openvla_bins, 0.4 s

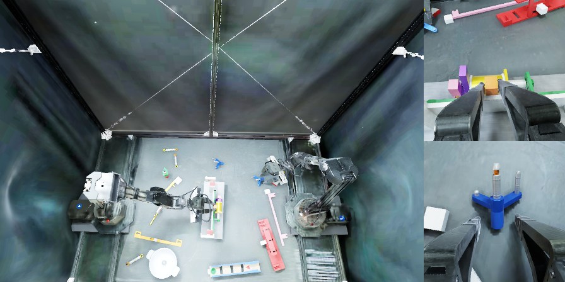R 269 195 1284, -69 52 51, -37 -85 37, 37. L 9 306 1138, 90 20 39, -5 93 -37, 13. Camera 1244, 2 -45 -89

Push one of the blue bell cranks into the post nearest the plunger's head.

128 128 128 128 128 129 0 128 128 128 128 128 128 0
